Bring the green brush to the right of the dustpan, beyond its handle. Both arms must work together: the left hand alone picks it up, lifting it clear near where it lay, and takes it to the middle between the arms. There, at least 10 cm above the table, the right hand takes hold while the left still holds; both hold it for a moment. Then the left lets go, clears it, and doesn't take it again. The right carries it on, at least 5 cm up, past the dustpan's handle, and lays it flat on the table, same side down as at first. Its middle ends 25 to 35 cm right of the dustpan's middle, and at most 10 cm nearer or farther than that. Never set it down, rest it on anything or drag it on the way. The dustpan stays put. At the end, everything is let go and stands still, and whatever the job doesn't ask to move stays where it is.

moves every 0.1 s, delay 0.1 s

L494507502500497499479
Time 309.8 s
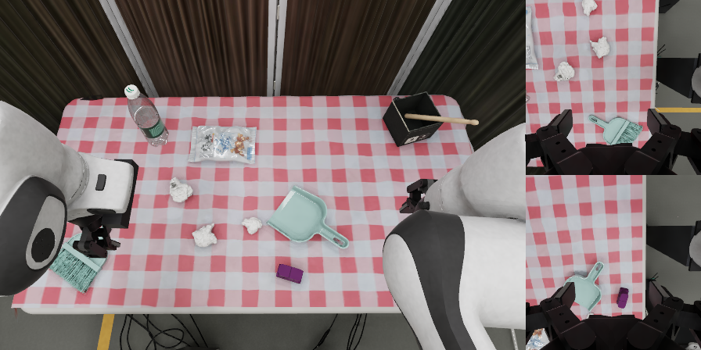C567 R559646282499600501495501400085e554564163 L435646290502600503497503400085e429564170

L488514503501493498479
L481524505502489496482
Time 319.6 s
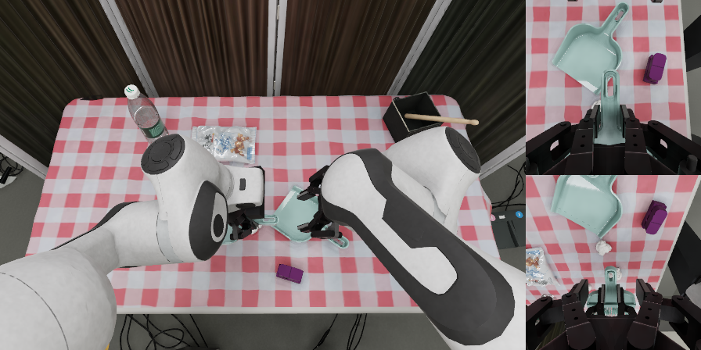C567 R516668300448585501498500400055e559556197 L493684301533594499499499400023e435556215

R496505501 L507498500
R495507501 L509499500
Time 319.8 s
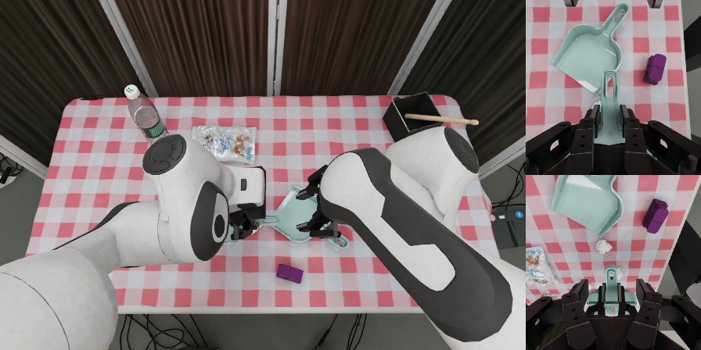C567 R516669300448585501498500400055e559555198 L494683301533594499499499400023e435556215

R495507502 L509499500
R495506502 L508499501
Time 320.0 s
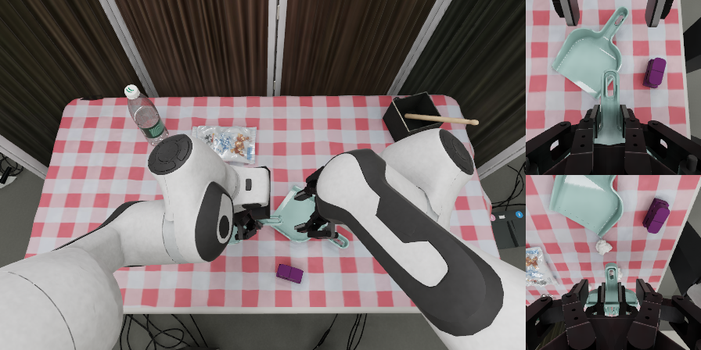C567 R515670300448585501498500400055e559555199 L496683301533594499499499400023e436556216

R495506502 L508498500
R497504501 L505499500
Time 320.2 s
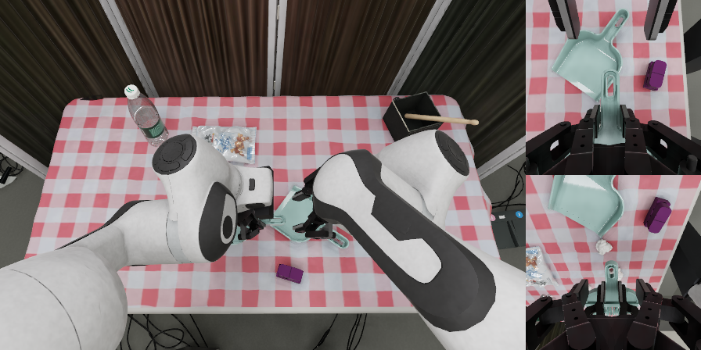C567 R514672301448585501498500400055e558555200 L497683301533594499499499400023e436556216

R498502501
hold
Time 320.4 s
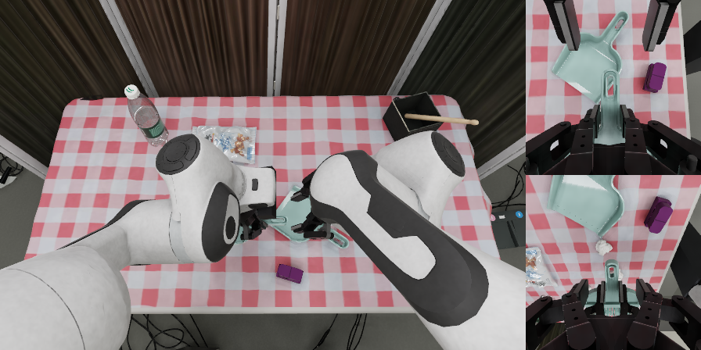C567 R514672301448585501498500400055e558555200 L498683301533594499499499400023e436556216

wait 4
R495508501500500501491
R490516501500501502491
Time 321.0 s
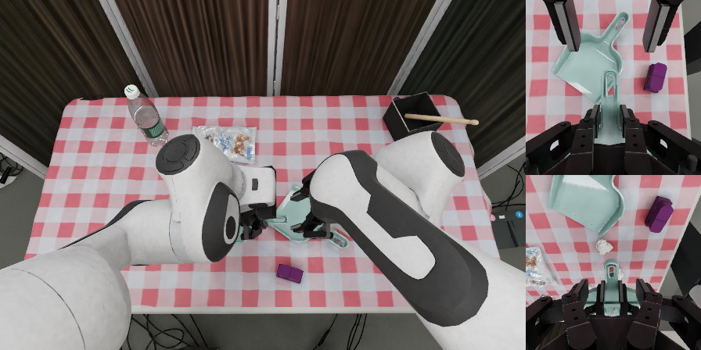C567 R513672301447585501498500400052e558555202 L498683301533594499499500400023e436556216

R492514501500501501494
R493511501
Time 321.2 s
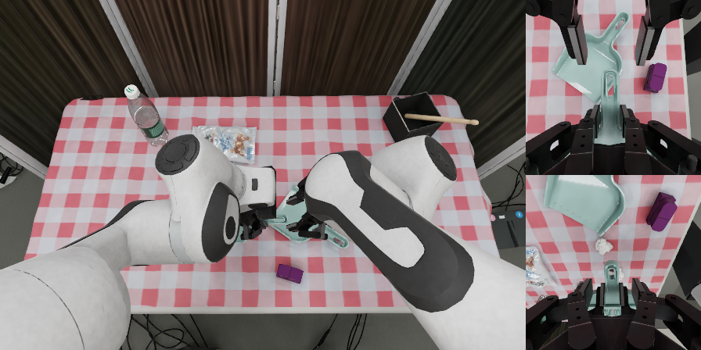C567 R511677301446584501497500400046e557556204 L498683301533594499499500400023e436556216

R494507501501500501500
R492511500
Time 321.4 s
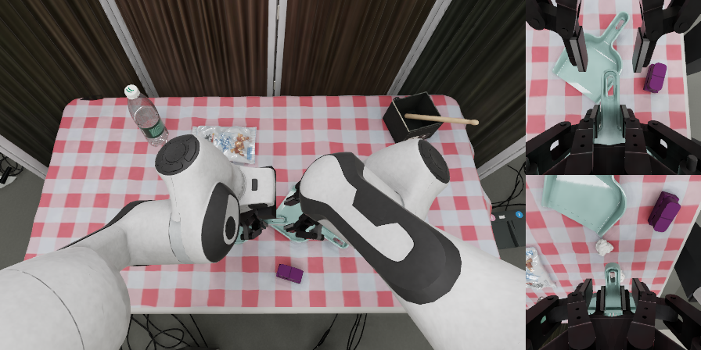C567 R510677301446584502497500400046e556556206 L498683301534594499499500400023e436556216

R494512500
R496506500
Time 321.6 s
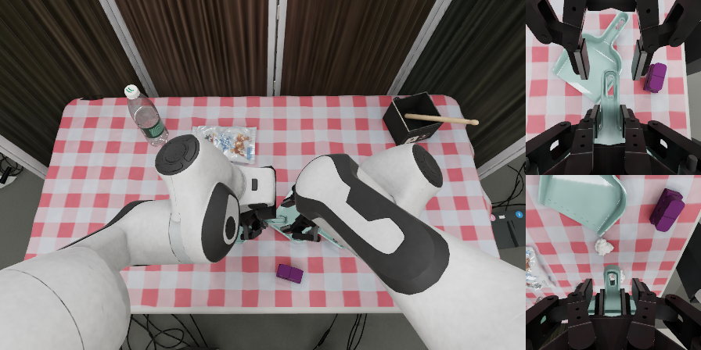C567 R508681301446584502497500400046e555556208 L498683301534594499499500400023e436556216

R497503501
R497505501
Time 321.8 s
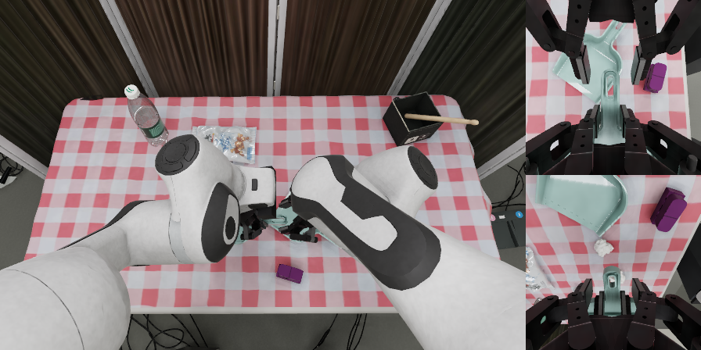C567 R508681301446584502497500400046e555556209 L498683301534594499499500400023e436556216

R496507501
R495507501
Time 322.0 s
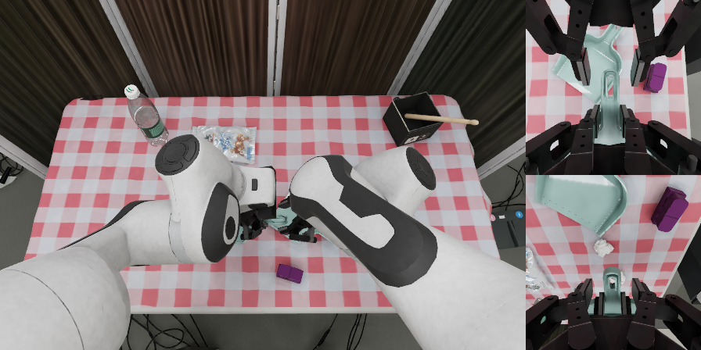C567 R507682301446584502497500400046e554556210 L498683301534594499499500400023e436556216

R496505501
R498502500500500501460
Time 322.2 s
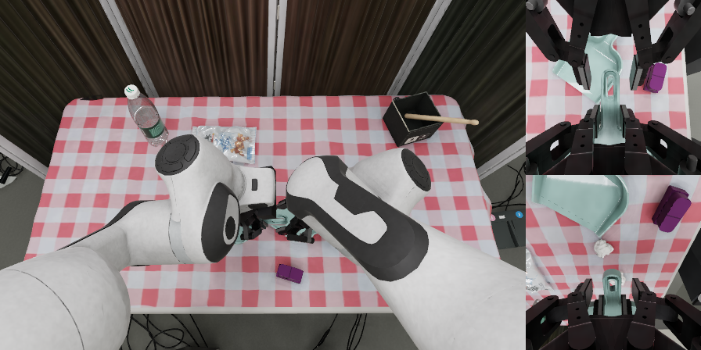C567 R506683301446584502497500400046e554556211 L498683301534594499499500400023e436556216

R500501500500500500460
R500499500500500500460
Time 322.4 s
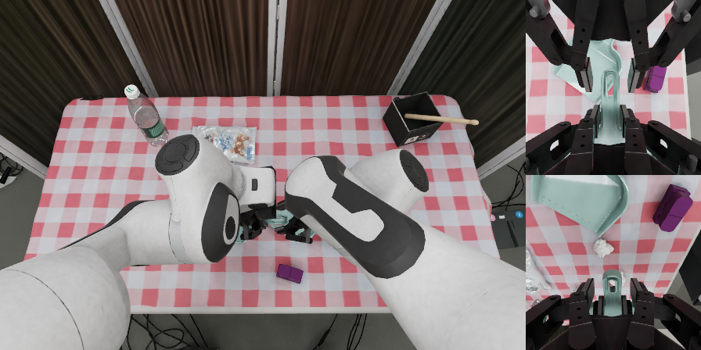C567 R506684301445584502497501400034e553556211 L498683301534594499499500400023e436556216

R501500500500500500466
R501500500500500500475
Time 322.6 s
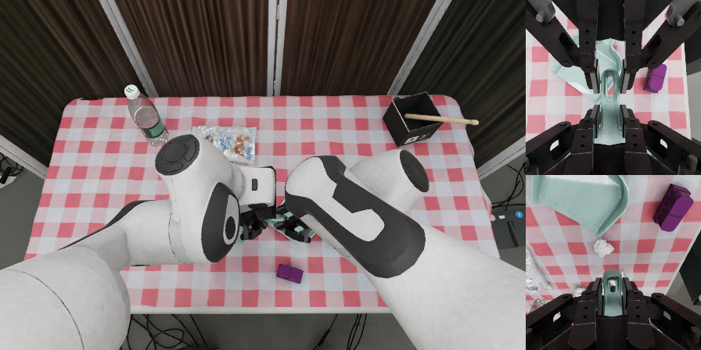C567 R506684301445584502497501400023e553556211 L498683301534594500499500400023e436556216

R501500500500500500477
R501500500500500500477
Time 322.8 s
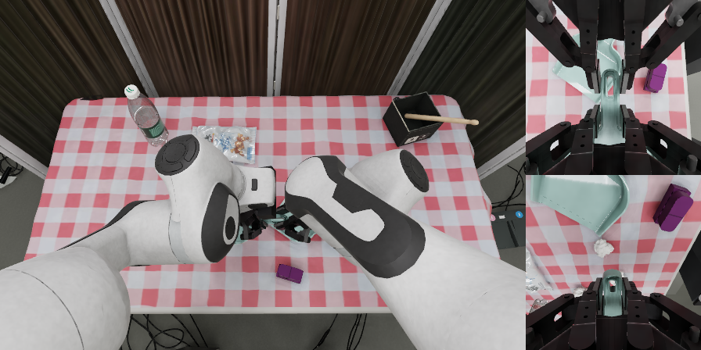C567 R506684301445584502497501400023e553556211 L498683301534594500499500400023e436556216

R501500500500500500477
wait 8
L499499500500501500528
L499498500500501500528
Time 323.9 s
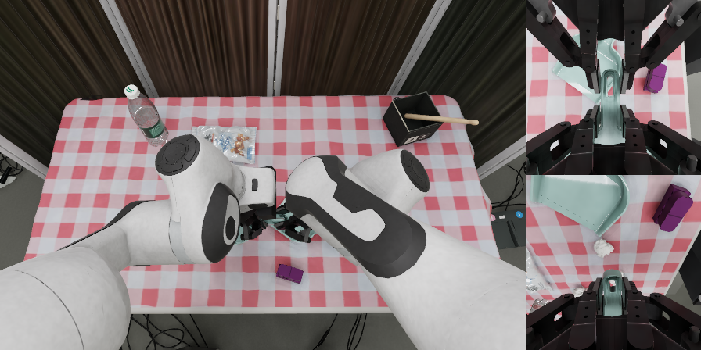C567 R506684301445584502497501400023e553556211 L498683301534594500499500400023e436556216

L498496500500501500528
R498499499 L498495501500500500519
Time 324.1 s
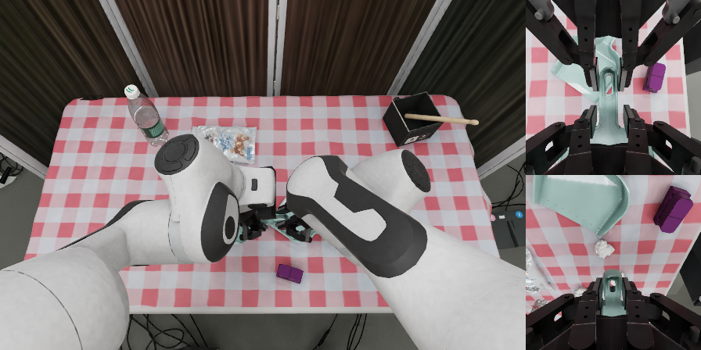C567 R507684301446584502497501400023e553556211 L498682301534594499498500400040e436556215

R497499499 L494486501500500500511
R498499500 L491476501
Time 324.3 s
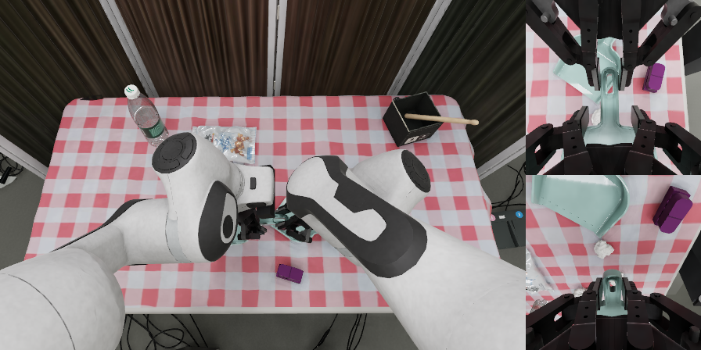C567 R506684301446584502497501400023e553556211 L497681301534594499498500400051e434556213

L487467501
L485466500
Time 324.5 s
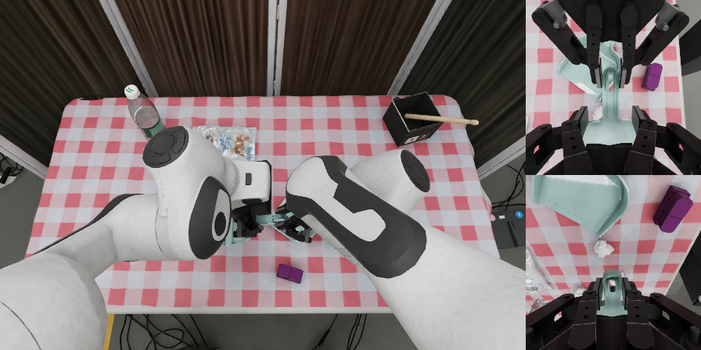C567 R506684301445584502497501400023e553556211 L495673301535594499498500400051e432556209

L486471500
R507500500 L485471500
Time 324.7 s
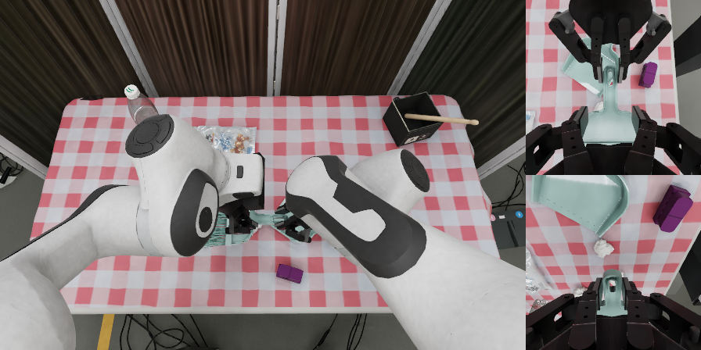C567 R506684301445584502497501400023e553556211 L492667301534594499498500400051e429555204

R514501500 L484470500
R517501500 L485475501
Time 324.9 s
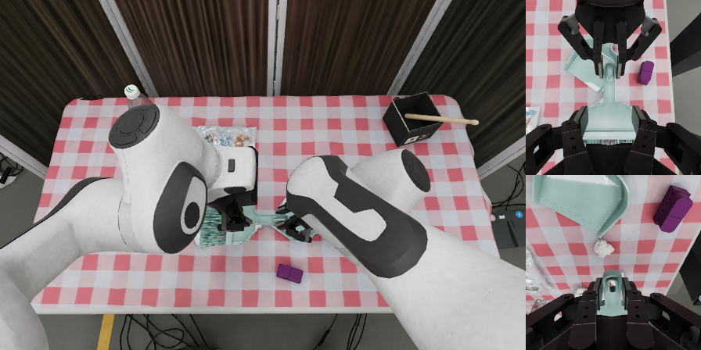C567 R508684301445584502497501400023e554556211 L489661301534594499498500400051e427556200

R524502499 L487480501
R530502500 L490484501
